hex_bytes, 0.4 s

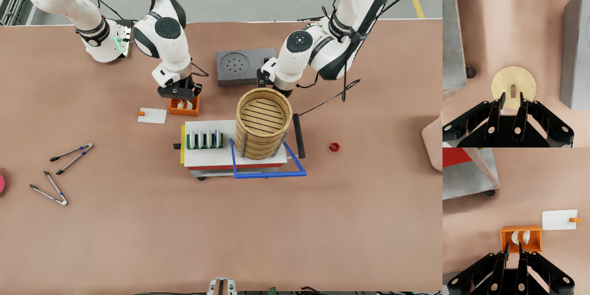R -156 850 533, 0 100 0, -99 0 12, 27. L 204 877 506, 0 100 0, -2 0 100, 40. Camera 933, -2 94 35, 100 2 0

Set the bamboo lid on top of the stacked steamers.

800800800800800800B317FC8078798008008008E1
